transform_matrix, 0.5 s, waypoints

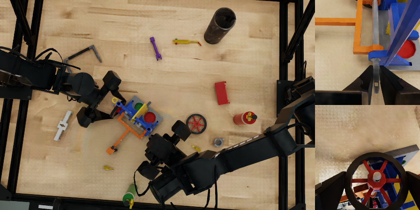R 79 -117 36, 25 68 -69, -78 57 27, 68. L 168 7 45, -41 -57 -71, -81 59 0, 7. Camera 148 21 756, -12 -1 -99, -7 100 0
right matrix: -0.574 -0.779 0.253 0.079 -0.467 0.565 0.680 -0.117 -0.673 0.273 -0.688 0.036; gripper: 0.068
left matrix: -0.420 -0.809 -0.411 0.168 -0.578 0.588 -0.566 0.007 0.700 0.000 -0.714 0.045; gripper: 0.007

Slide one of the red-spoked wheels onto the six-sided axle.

right matrix: -0.568 -0.781 0.258 0.080 -0.467 0.565 0.680 -0.115 -0.677 0.266 -0.686 0.036; gripper: 0.080
left matrix: -0.423 -0.809 -0.407 0.169 -0.572 0.587 -0.573 0.007 0.703 -0.010 -0.711 0.044; gripper: 0.020
